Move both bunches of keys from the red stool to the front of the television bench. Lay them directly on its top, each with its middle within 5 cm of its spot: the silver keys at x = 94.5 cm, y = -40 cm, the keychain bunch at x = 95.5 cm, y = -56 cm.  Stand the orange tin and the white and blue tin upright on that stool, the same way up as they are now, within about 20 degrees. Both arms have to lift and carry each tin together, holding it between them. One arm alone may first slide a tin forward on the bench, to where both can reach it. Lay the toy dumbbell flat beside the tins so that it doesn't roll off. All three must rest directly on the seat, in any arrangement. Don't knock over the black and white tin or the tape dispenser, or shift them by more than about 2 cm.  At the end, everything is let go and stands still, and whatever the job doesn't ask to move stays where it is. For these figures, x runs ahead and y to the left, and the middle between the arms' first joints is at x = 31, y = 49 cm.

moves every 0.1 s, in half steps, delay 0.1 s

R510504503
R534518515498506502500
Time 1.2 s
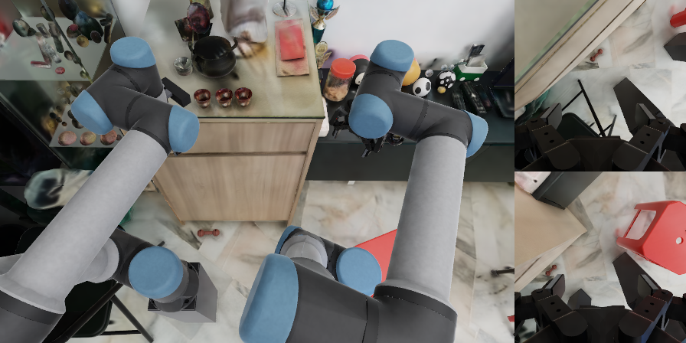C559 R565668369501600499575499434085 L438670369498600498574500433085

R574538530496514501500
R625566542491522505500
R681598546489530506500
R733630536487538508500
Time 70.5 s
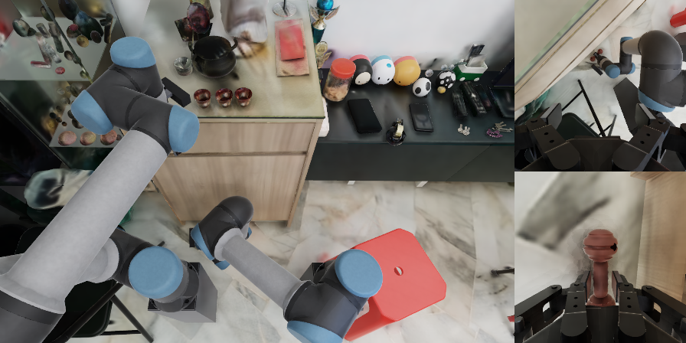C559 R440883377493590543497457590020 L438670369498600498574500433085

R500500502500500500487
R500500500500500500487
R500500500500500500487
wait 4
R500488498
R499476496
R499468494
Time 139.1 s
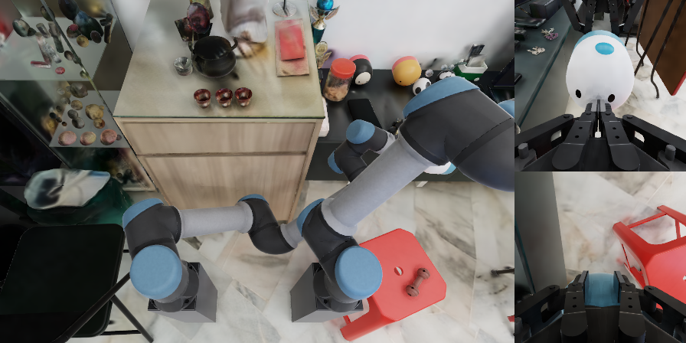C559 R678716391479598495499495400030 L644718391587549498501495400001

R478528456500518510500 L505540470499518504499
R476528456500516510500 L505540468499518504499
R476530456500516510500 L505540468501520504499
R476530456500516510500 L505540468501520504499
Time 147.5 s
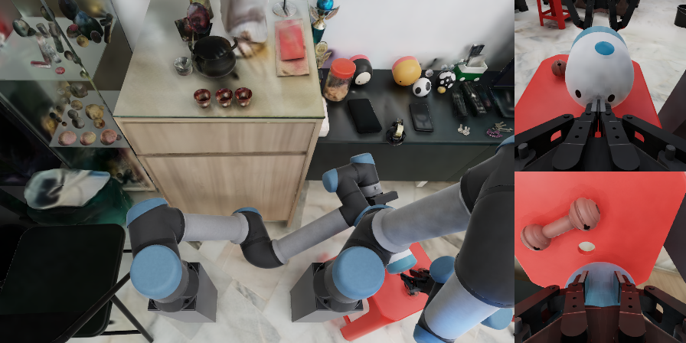C559 R629756300481586546406498465030 L617758332531551420407498463001

R476504500504504503500 L492506472
R477504503503502505500 L492506472
R479504503503502505500 L494504475500506500499
R479504505503502505500 L494504475
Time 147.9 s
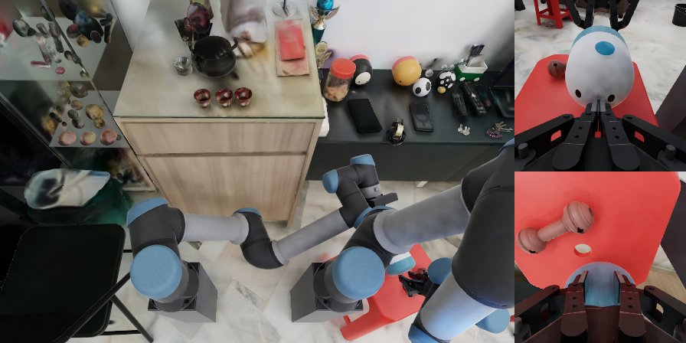C559 R628756298482586547406498467030 L616758330530552420407498464001

R481504505505502505500 L494504475
R481504505506502503500 L495504477
R483502507 L495504477
R483502507 L495504477500504502499
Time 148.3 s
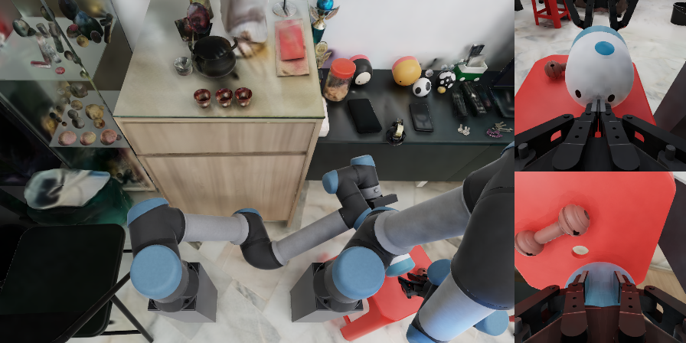C559 R627757297482586547405498468030 L616758329529552420406499465001

R483502507 L495504477
R483502507 L495506477
R481504507503502505500 L495504477498506502499
R481504507 L495504479
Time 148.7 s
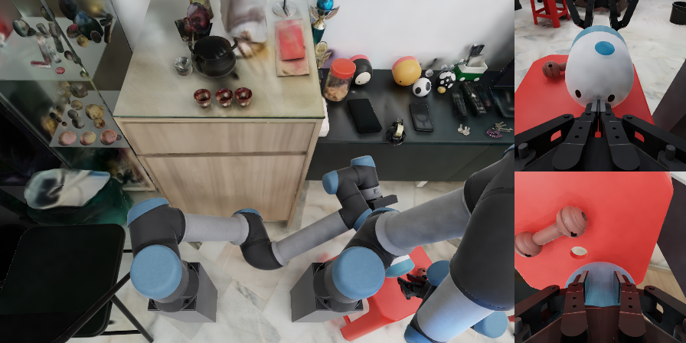C559 R626757296482586548405498468030 L615758329528552420406498466001

R481504507503502505500 L495504479
R483504507 L495504479
R482502509 L497502479
R484502510 L499502480
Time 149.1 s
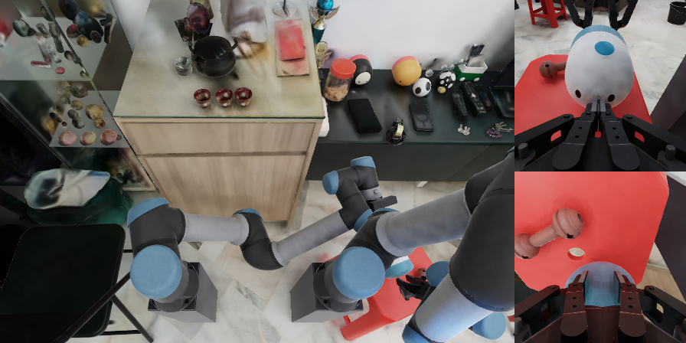C559 R626757296482586548405498469030 L615759328527552419406498467001

R486502512 L499502482
R488502512 L499502482
R488502512 L499502482
R488502512 L499502482
R488502512 L499502482
R488502512 L501502482
R488502512 L501502482
R488502514 L500502484
R488502514 L500502484
R488502514 L500502484
R488502514 L500502484
R488502514 L500502484
R488506514 L500506484
R488510512 L500512484
R488514512 L500516484
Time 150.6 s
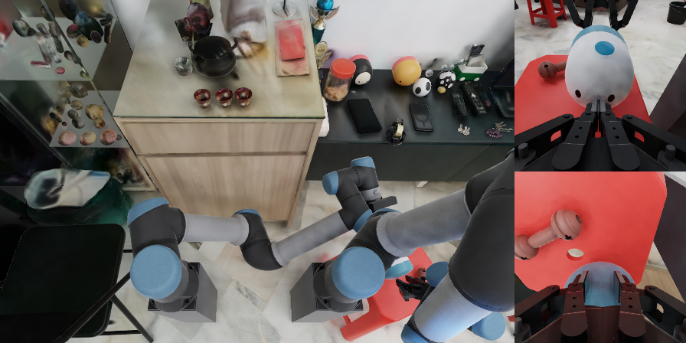C559 R625757295483586548405498469030 L615759328527552419406498467001

R488518512 L500518484
R488518512 L500518484
R490518513 L500518486
R490516513 L500518486
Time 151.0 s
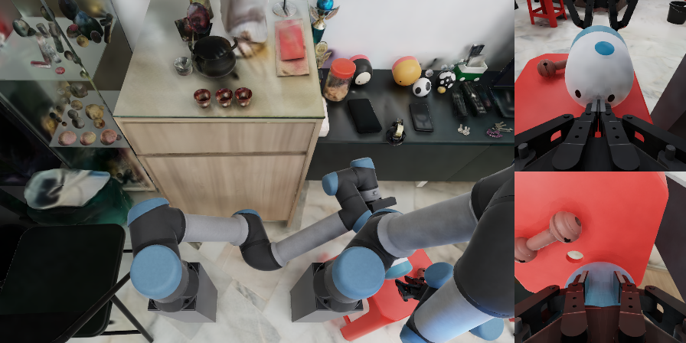C559 R625759295482586548405498469030 L614761328527552419406498467001

R490514513 L500516486
R490512513 L500516486
R490510513 L500514486
R490510513 L500514486
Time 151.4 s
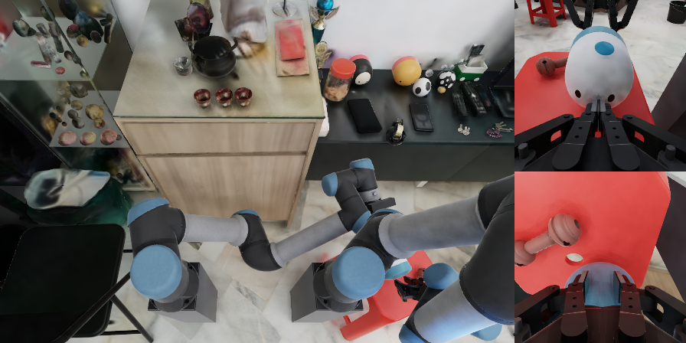C559 R625760295482586548405498469030 L614762328527552419406498467001

R490510513 L500514486
R490510513 L500514488
R490510511 L500514488
R490510511 L500514488
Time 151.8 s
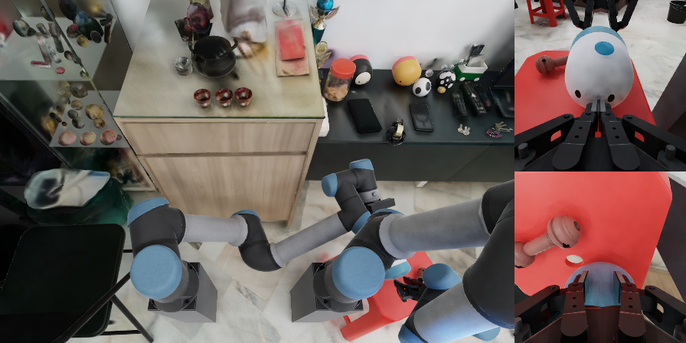C559 R625761295482586548405498469030 L614763328527552419405498467001

R490510511 L500514488
R490508511 L500512488
R490508511 L500512488
R490508511 L500512490
